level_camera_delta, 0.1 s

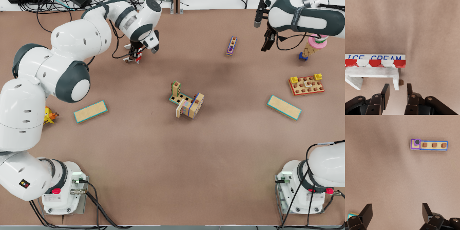R 417 835 666, 0 100 0, 30 0 95, 82. L -233 972 705, -42 91 -2, 3 -1 -100, 32. Camera 1038, -1 94 35, 100 1 0

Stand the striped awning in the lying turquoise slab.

R500500500500500500499 L496519505502501499499
